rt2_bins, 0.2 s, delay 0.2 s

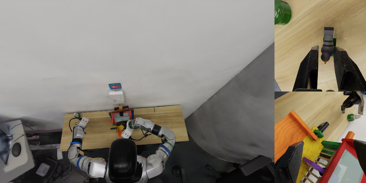R 237 53 202, -1 73 -69, 42 62 66, 64. L 280 359 45, 39 14 -91, -44 -84 -32, 17. Camera 30 -40 1205, 43 -2 -90, -1 -100 2

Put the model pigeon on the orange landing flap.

0 128 128 128 128 128 128 53 128 128 128 128 128 128 220
